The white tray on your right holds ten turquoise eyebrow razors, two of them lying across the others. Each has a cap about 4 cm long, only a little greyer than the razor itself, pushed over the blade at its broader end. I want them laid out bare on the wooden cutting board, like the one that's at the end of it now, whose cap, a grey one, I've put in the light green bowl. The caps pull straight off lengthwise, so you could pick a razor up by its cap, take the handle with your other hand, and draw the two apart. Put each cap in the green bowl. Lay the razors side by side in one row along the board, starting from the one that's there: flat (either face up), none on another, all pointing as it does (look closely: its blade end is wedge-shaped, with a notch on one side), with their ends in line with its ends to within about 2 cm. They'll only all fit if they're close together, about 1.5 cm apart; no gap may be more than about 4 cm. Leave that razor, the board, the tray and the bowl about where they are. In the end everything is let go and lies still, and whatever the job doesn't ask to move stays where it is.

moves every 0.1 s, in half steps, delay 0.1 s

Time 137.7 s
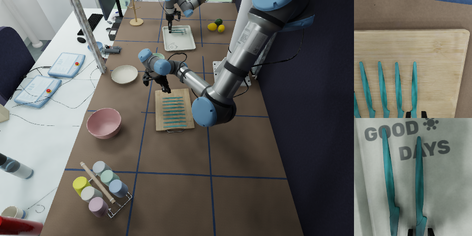C555 R486747668500600500497500400021 L489728461537593503493500600016

R500498500500498500478 L500500498500500500511
R500498500500498500478 L500500500500500500511
L500500500500500500511
R500488500500500500487
R500478500500500500490
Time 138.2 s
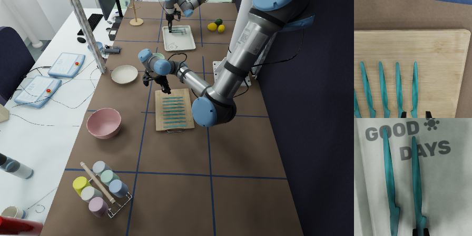C555 R486747668500600500498500400010 L489728461537593503493500600027

R500440500500502500490 L500488502
R500404500500502500490 L500476502500498500500
R503388478500510500490 L505450520500486500500
R506382456500518500490 L508428540500472500500
R514408403500538500490 L517434583500442500500
